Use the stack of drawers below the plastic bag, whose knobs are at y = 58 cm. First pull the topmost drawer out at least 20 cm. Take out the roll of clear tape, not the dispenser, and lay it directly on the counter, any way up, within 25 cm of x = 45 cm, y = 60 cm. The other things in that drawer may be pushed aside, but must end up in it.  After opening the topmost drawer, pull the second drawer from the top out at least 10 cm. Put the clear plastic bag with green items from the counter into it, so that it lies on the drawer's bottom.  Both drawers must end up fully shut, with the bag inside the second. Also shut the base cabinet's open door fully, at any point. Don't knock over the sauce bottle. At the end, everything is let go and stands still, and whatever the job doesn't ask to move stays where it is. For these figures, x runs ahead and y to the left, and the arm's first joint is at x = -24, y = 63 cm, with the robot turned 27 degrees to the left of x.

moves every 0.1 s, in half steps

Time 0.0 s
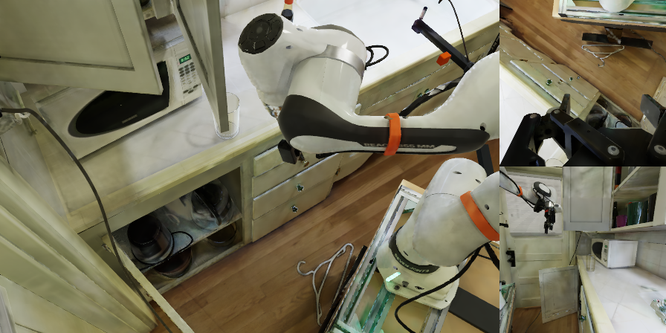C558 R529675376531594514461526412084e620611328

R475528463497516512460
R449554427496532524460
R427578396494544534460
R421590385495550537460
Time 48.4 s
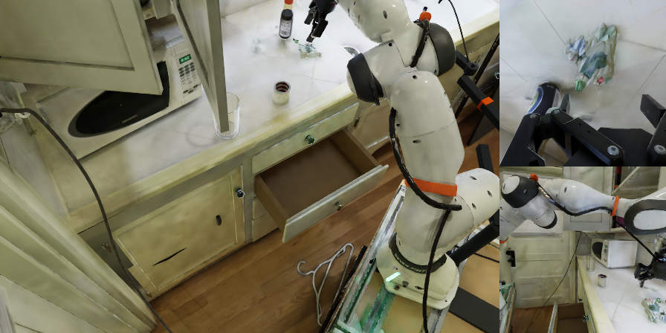C558 R547731527465594499500499400085e577651409

R511510500501480492500
R509510500501488494500
R510508498501490494500
R511504496501492494500
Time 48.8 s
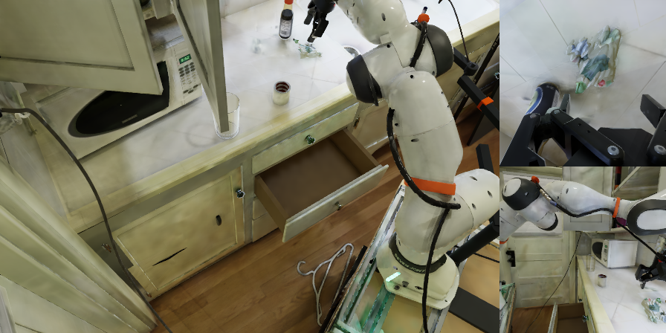C558 R548732528467594498505499400085e578653410

R508502497502494496500
R503500497
hold
hold
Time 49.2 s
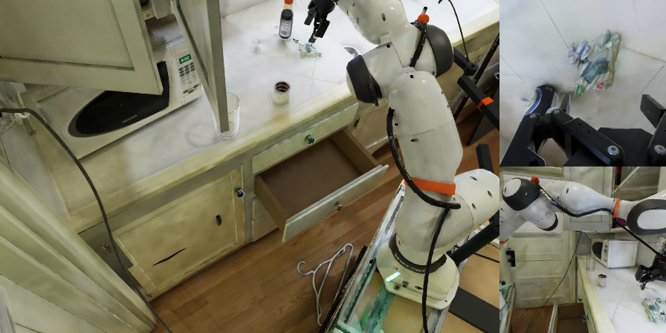C558 R548732527469595498507500400085e578653411

hold
R494528504499492508500
R487558510497486516500
R481580514498484519500
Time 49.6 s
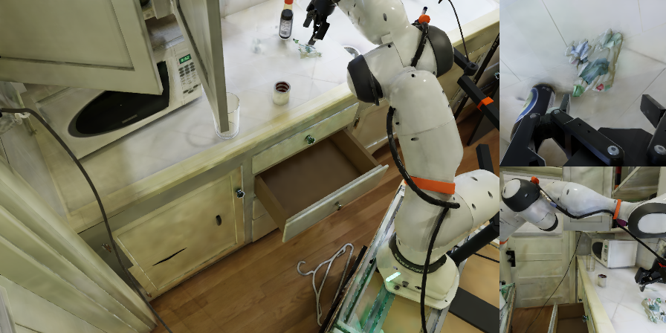C558 R548736527466594495511499401085e579655412

R477590518498486519500
R469584515498492514500
R462574512500496509500
R462554512502498505500
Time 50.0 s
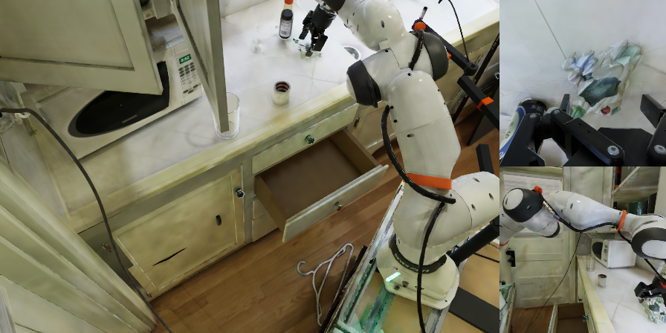C558 R545748527461592491517497401085e580663416

R466540513
R473526517505502504500
R479520517505504502500
R484514517505504502500
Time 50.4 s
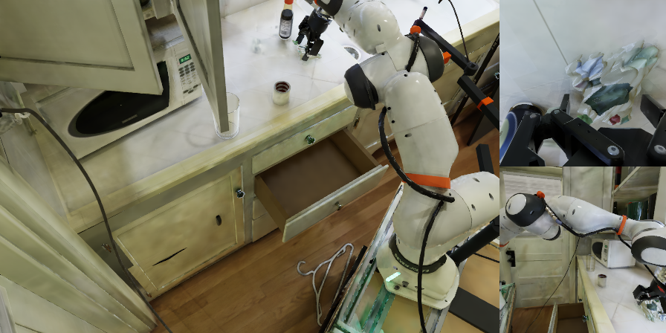C558 R543752527461591490518497402085e580666417

R486510516505504502500
R486506516505504502460
R486506516505504502460
R486506516505504502460
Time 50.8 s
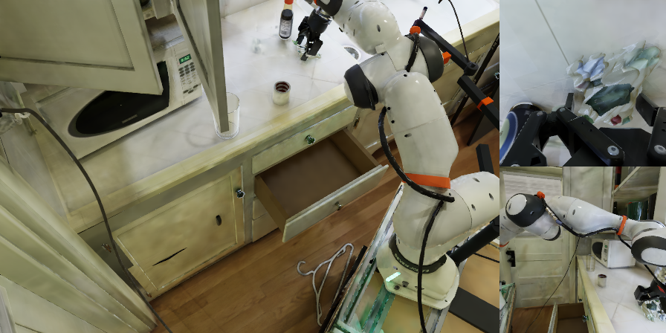C558 R543752527461591490518497402076e580666417

R489508515505504502460
R493496512504504502460
R496482509504502502460
R507460499
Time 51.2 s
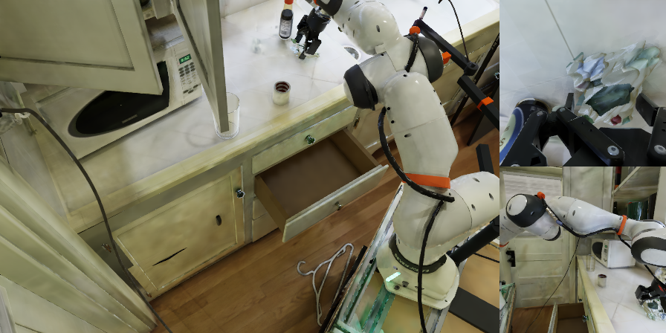C558 R541751528459591492517499401076e580665417

R516440488
R530420472
R537404455
R542398438
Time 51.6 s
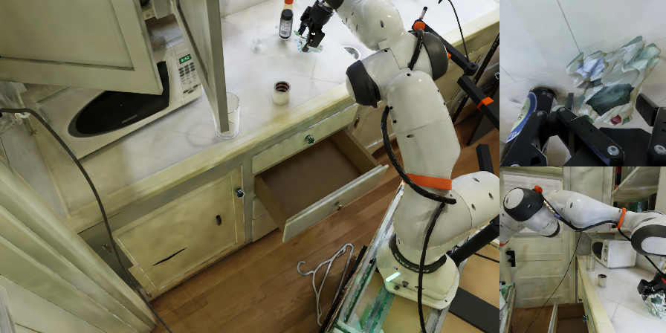C558 R544742530459591496516503401076e580660415

R546396424
R538426427492498499490
R529454434492498499490
R518482444492498499490e508448471
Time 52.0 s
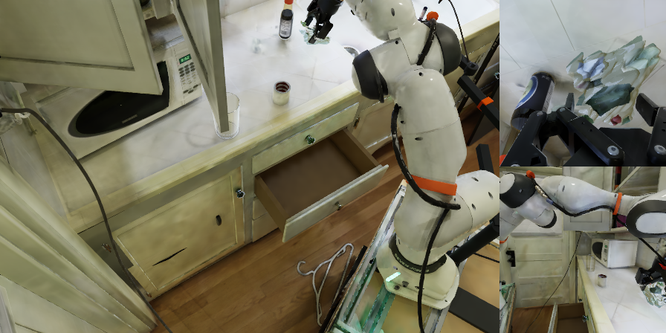C558 R548731526458591496515503401076e580651410

R515496452493498497490
R511500459493498497490
R509494469495498498490
R509492475
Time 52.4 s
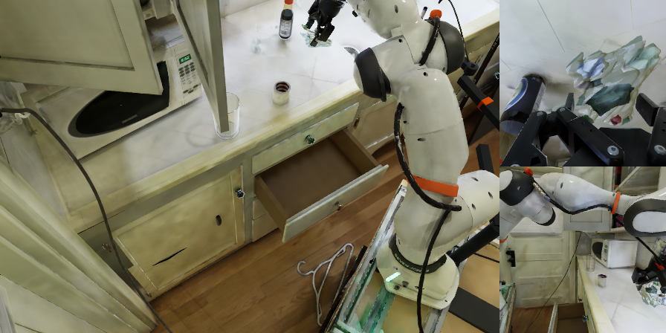C558 R548731522459591494516501401076e581648409

R506494481
R504500486
R503504493
R503506499
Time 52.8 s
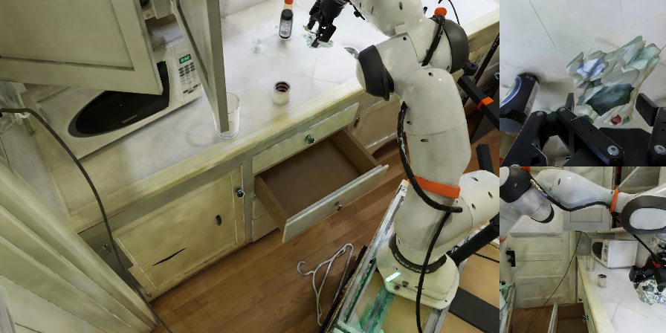C558 R549731520459591493516499401076e581646407

R501504503
R499502506
R499500506500500500460
R501500507500500500460
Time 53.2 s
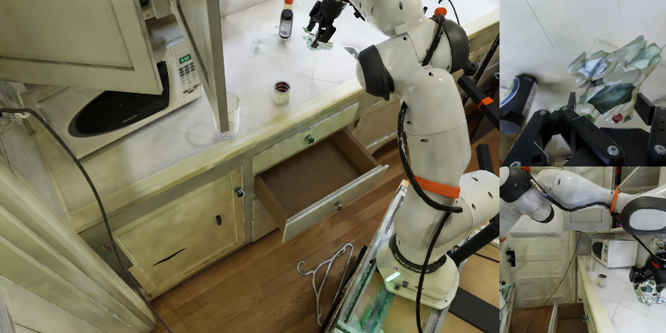C558 R549731519459591492516499401071e581646407

R501500507500500500460
R501500507
R499500506
R499500506
R498502505
R498502504
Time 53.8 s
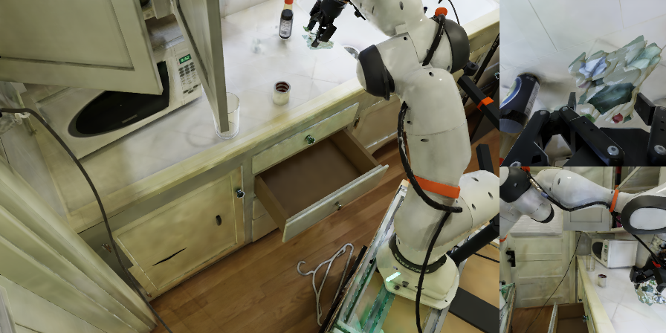C558 R549730520459591493516500401071e581646407

R498504504
R499504502
hold
hold
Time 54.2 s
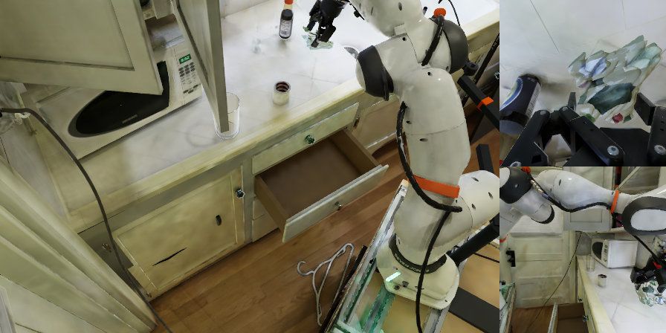C558 R549731521460591493517500401071e581646408

hold
hold
hold
hold
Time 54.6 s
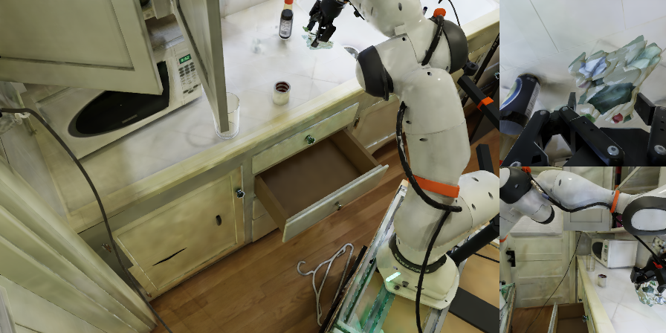C558 R549731520459591492517499401071e581646408

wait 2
R513498464502518496490
R517498451502524496490
R533496410501542492490
R528492410503536493490
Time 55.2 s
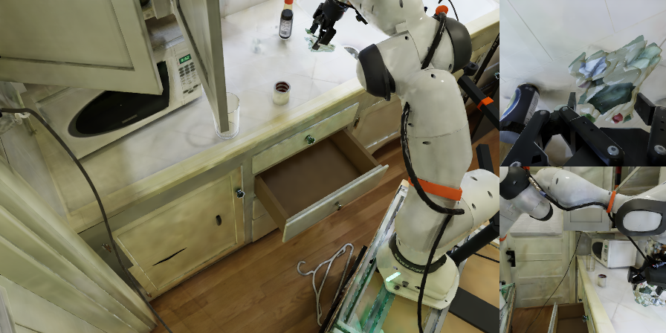C558 R551732517461592496505498400071e580641403

R538490379501550492490
R545490356500562491490
R554494342498574490490
R552494331497578492490
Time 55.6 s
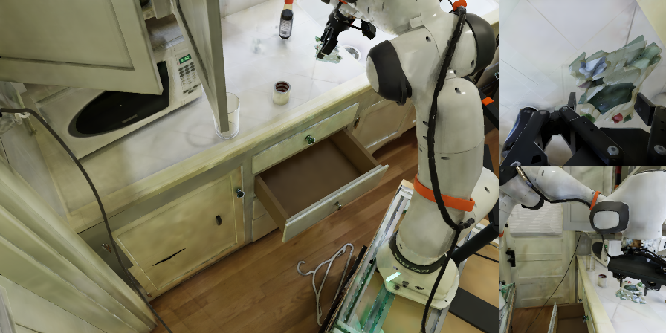C558 R557730505468594507473498404071e581627388

R549494327498580495490
R547496328497580497490
R544498329496580498490
R541498330497580501490
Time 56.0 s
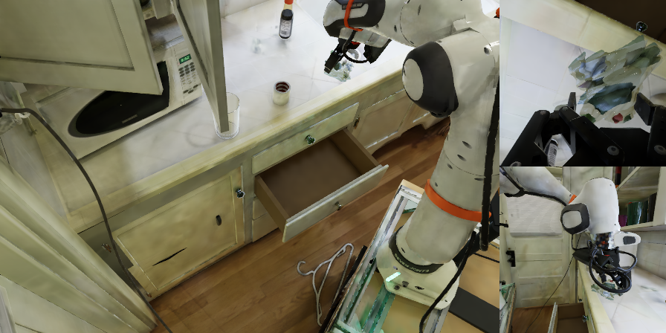C558 R565729487481597516435500424071e590615371

R536500339498576504490
R519500371501554507490
R514500373503554508490
R508512377504562506490
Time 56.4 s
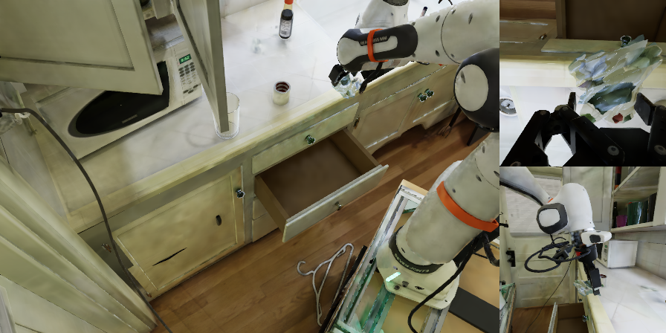C558 R571729471489597520413500450071e604610359

R509526375503570503490
R496550378503574503490
R489568386505576504490
R476596400505576502490
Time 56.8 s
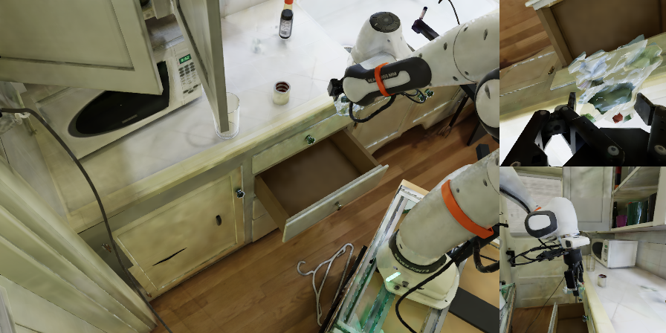C558 R572736457500597522401502489071e607609352

R468618409505578502490
R457640422505578502490
R451658433505578502490
R447670437505578504490
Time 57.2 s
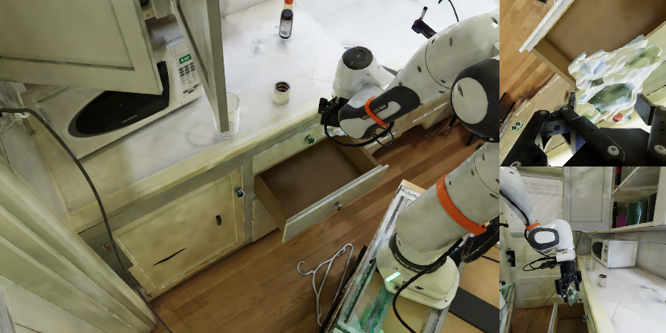C558 R568752448511597524404504528071e599610358

R443674440505580504490e407550638
R451640452502562505490e422546614
R444648454502566505490e409560618
R438656451502570505490
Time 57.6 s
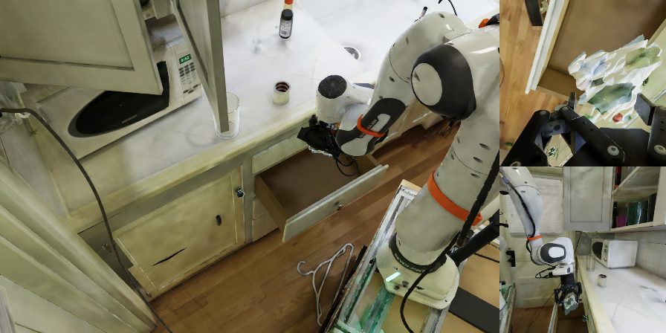C558 R564771442519596521421502561071e588616373

R437668450503568503490
R442678453503566503490
R464686467502550501490
R485690480503536499490
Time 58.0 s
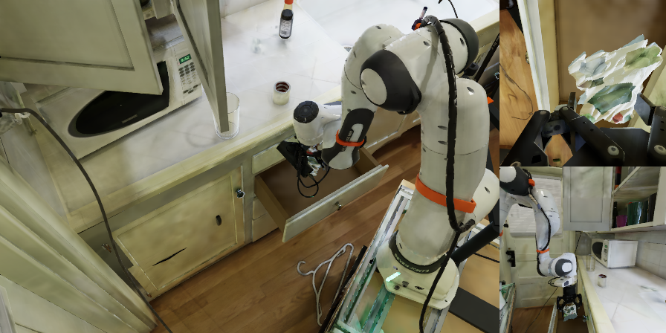C558 R557794437525595515446501584071e572631387

R508690497503518497490
R519688506503506497490
R525680509e365684524
R524674510503496499490e378686505
